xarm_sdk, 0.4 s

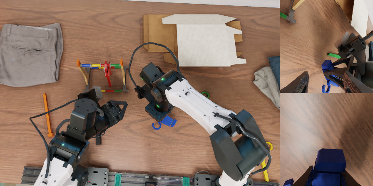R 238 -13 66, -15 7 -99, 76 -63 -16, 29. L 231 116 156, 60 -54 -60, 22 -61 76, 40. Camera 48 39 921, 29 2 -96, 6 -100 0
right.set_servo_cartesian([237.8, -13.3, 66.3, -171.0, 2.4, 50.5])
right.set_gripper_position(259)
left.set_servo_cartesian([230.6, 115.7, 155.5, 128.1, -14.2, 37.1])
left.set_gripper_position(366)

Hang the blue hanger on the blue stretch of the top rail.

right.set_servo_cartesian([280.9, 15.0, 102.7, -156.4, 7.8, 19.9])
right.set_gripper_position(108)
left.set_servo_cartesian([232.3, 114.5, 159.3, 126.9, -14.9, 37.8])
left.set_gripper_position(376)
